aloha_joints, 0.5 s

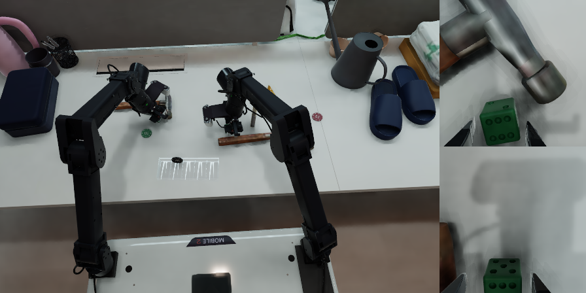R joints 24 136 121 -71 -9 -70, 429 -87 23, -4 17 -98, 100 6 -3, 49. L joints -12 131 113 -55 5 25, 496 181 29, 21 -15 -97, -61 -79 -1, 39. Camera -108 -36 842, 49 -1 -87, -6 -100 -2
[-0.213, 2.285, 1.967, -0.964, 0.094, 0.434, 0.45, 0.424, 2.371, 2.111, -1.234, -0.155, -1.213, 0.56]

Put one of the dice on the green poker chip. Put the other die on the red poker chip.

[-0.217, 2.300, 1.952, -0.938, 0.088, 0.432, 0.14, 0.427, 2.369, 2.083, -1.197, -0.141, -1.215, 0.13]
